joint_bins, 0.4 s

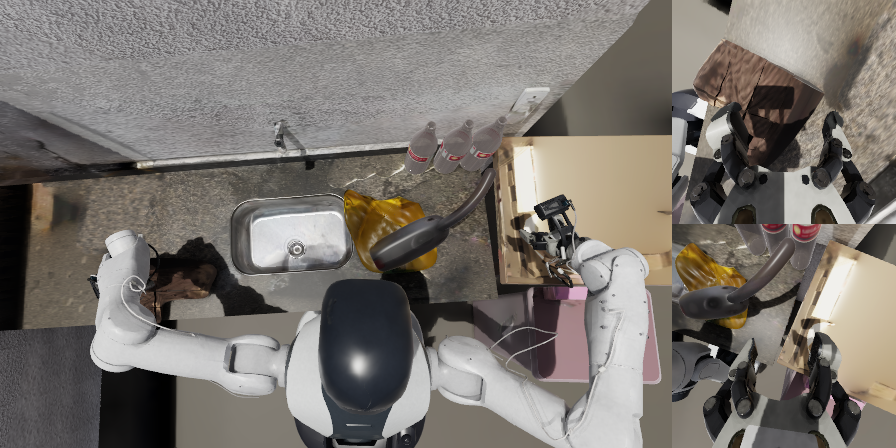R joints -56 51 54 -108 37 -36 41, 347 -458 302, 53 27 -80, 40 -92 -5, 74. L joints -77 -34 123 -86 -142 45 22, 224 707 100, -19 37 -91, 86 52 3, 100. Camera 154 -5 1357, 18 6 -98, 2 -100 -6

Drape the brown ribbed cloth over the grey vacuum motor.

128 128 128 128 128 128 128 160 128 131 131 130 124 127 134 211
